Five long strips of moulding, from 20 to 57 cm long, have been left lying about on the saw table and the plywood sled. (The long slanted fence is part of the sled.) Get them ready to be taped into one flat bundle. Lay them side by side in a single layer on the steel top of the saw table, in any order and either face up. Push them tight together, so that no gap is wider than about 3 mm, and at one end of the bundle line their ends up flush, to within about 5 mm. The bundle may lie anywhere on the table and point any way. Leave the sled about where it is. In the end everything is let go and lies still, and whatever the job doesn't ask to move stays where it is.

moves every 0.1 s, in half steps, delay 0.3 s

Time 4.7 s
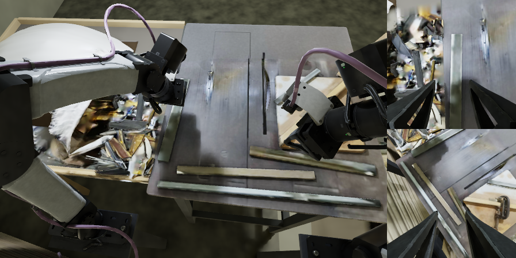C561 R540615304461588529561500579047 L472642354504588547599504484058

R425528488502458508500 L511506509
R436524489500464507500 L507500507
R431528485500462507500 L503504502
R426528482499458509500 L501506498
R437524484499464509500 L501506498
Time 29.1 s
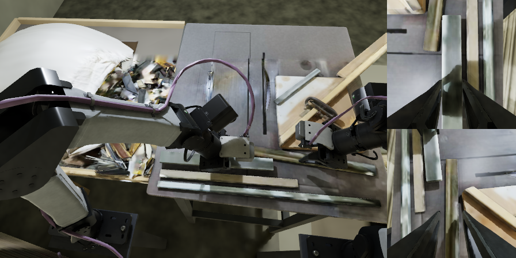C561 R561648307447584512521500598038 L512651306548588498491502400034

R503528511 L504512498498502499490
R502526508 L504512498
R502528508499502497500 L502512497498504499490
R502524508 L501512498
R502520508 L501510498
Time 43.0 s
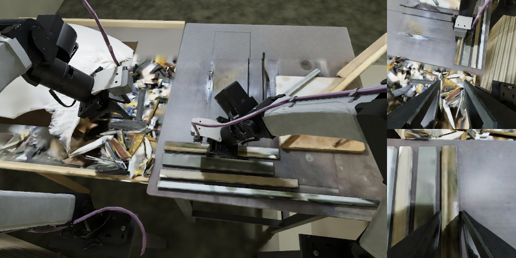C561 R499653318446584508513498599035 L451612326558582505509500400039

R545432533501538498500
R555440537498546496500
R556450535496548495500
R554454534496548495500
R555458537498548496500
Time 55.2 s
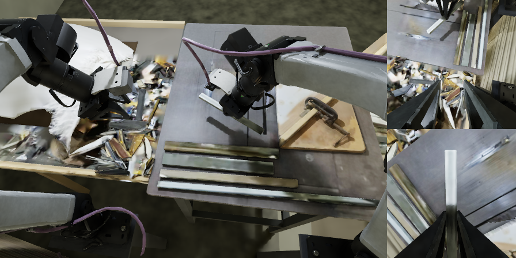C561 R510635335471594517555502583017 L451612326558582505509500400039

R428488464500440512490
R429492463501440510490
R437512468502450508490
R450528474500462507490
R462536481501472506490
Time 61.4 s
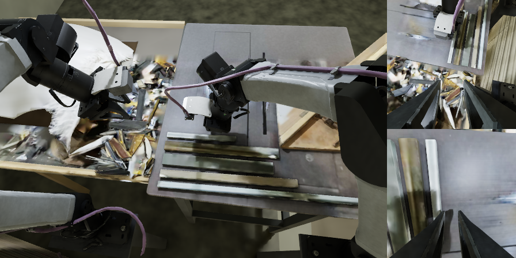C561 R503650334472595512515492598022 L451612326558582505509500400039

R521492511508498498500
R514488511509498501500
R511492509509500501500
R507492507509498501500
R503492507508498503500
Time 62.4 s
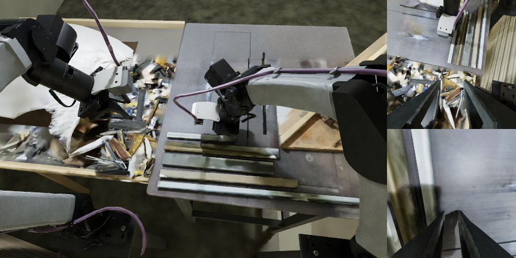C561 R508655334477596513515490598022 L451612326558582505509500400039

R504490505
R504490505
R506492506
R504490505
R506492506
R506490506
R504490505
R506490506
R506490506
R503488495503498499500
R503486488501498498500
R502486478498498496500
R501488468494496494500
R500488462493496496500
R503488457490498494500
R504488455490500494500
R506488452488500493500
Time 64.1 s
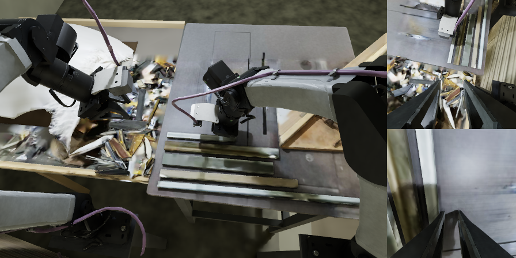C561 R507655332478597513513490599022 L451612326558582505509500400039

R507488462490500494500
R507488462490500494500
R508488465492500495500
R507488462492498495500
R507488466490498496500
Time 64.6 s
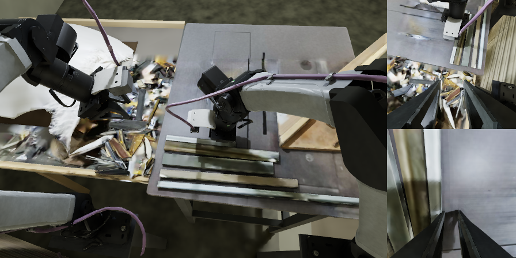C561 R506655327481598509513493599022 L451612326558582505509500400039

R507488466490500496500
R507488466490500496500
R504488463490500496500
R503488464490498496500
R505486470492498497500
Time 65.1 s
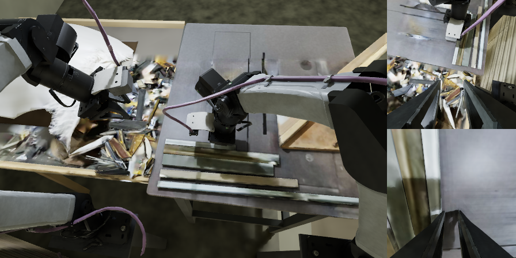C561 R506656325482598507512495599022 L451612326558582505509500400039

R509486475494500499500
R508486479494500499500
R508486479494500499500
R508486479
R508486479
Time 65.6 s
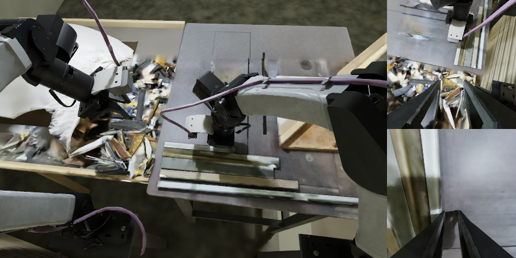C561 R505656323483598506512496599022 L451612326558582505509500400039

R508486479
R508486479
R508486479
R506486483
R502488489
R498490496
R496492500
R497494501
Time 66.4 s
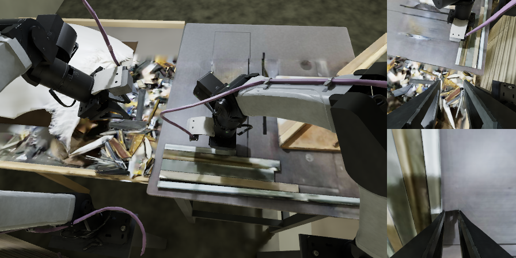C561 R507655320485599503512498599022 L451612326558582505509500400039

R496494500
R496494500
R496494500
R497494501
R496494500
R497494501
R497494501
R496494500
R494494494
R493496489497500501500
R493498484
R493498489
R494498494
R496496500
R496496500
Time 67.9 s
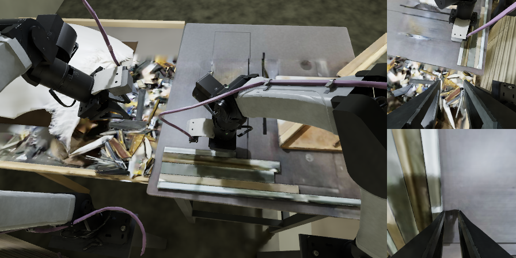C561 R506655318486599502512499599022 L451612326558582505509500400039

R496496500
R497496501
R496496500
R496496500
R496496500
R496496500
R497496501
R497496501
R497496501
R498486511
R502476520
R514452523500500504500
R525432525502502508500
R541406521505504510500
R550388517508504514500
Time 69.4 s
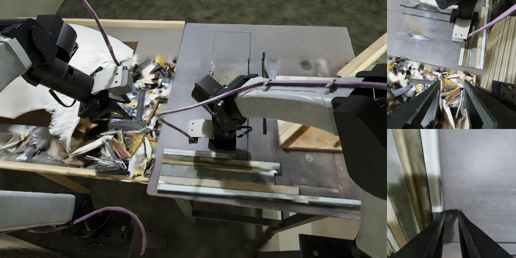C561 R507652317486599499512502599022 L451612326558582505509500400039

R562380506507504516500
R573384496505504515500
R588400487502504515500
R600414480502504515500
R598440479500504514500
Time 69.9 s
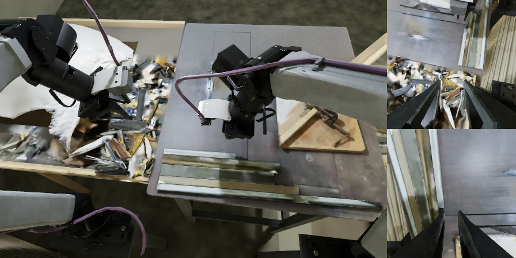C561 R516631319477597505518499598022 L451612326558582505509500400039

R590458481502502515500
R579472483502500515500
R549486493501498513500
R550490496503498514500
R559492497507498516500
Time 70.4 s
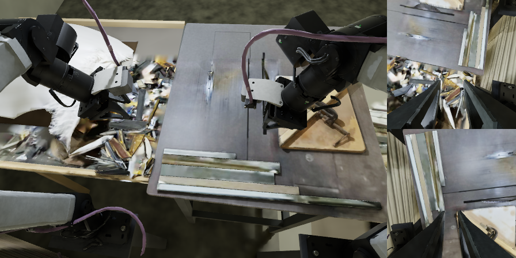C561 R536617315467594508525500597022 L451612326558582505509500400039

R576490491508502517500
R556488497509500513500
R552488497510496514500
R555494494508496517500
R571496492507500516500
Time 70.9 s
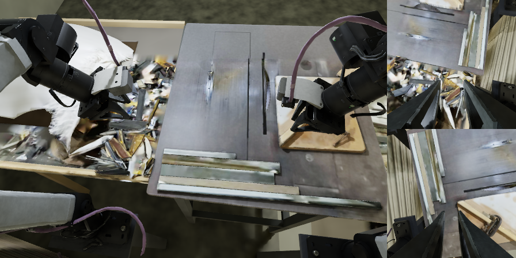C561 R551614312460591512532501595022 L451612326558582505509500400039

R550494496507498511500
R535492496508494510500
R532496494507492511500
R538496496505496510500
R535498496506498509500
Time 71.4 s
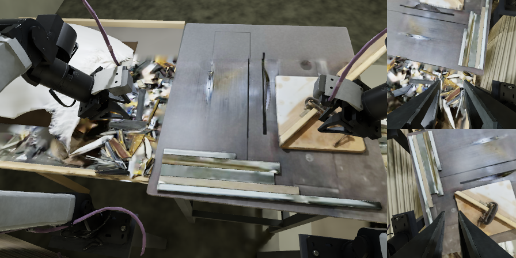C561 R561613310454587515534501594022 L451612326558582505509500400039

R523498498505496508500
R519498500505496508500
R519498500506496506500
R521500501504496505500
R520500503504498505500
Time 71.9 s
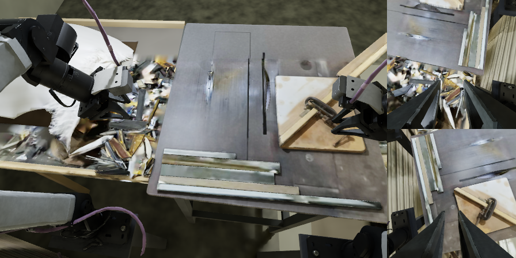C561 R567612308450585517535502594022 L451612326558582505509500400039

R520500503504498505500
R517500503
R511502505
R506502506
R506502506
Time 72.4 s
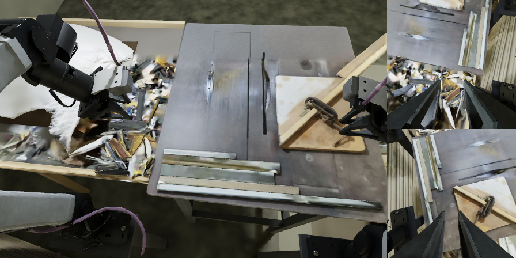C561 R571611307448583519535500594022 L451612326558582505509500400039

R506502506
R506504506
R506504509
R506504509
R506504509
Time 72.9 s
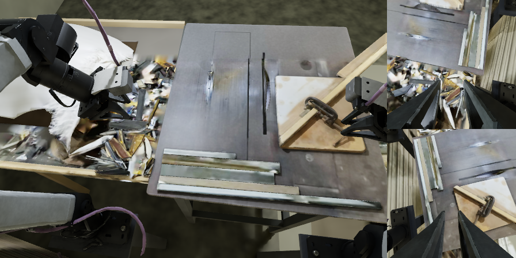C561 R571611307448583519535500594022 L451612326558582505509500400039

R506504509
R506504509
R505504508
R503502507
R503500507
R503498507
R504498505
R502500504
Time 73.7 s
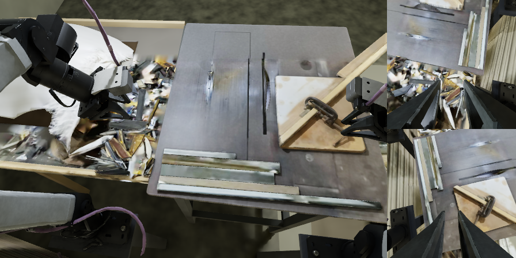C561 R571612307447583519534501594022 L451612326558582505509500400039

R501498506
R501498506
R501498506
R501498506
R501498506
R501498506
R501498506
R502498504
R502498504
R502498504
R502498504
R502498504
R502498504
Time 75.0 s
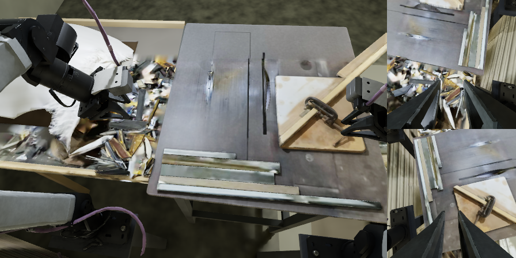C561 R571612307447583519534501594022 L451612326558582505509500400039

R502498504
R502498504
R502498504
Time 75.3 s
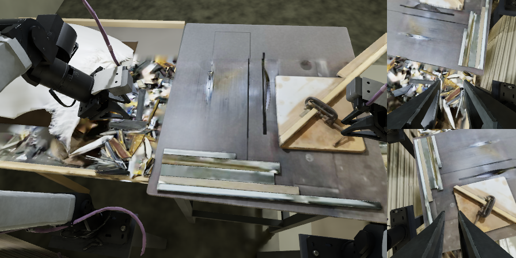C561 R571612307447583519534501594022 L451612326558582505509500400039

done
